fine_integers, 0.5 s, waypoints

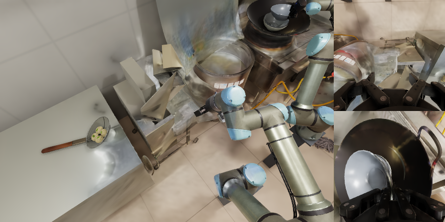R 690 -780 269, 38 -23 -90, -73 53 -44, 5. L 375 353 335, 49 -3 -87, 2 100 -3, 88. Camera 1 745 1122, 50 -24 -83, -55 -83 -9
69018,-77956,26935,-13102,25318,-5626,537,37528,35265,33479,215,26313,-430,8759

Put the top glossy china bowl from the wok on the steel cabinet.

59530,-62849,27897,-13885,24342,-6023,0,37530,35266,33483,214,26312,-430,8760
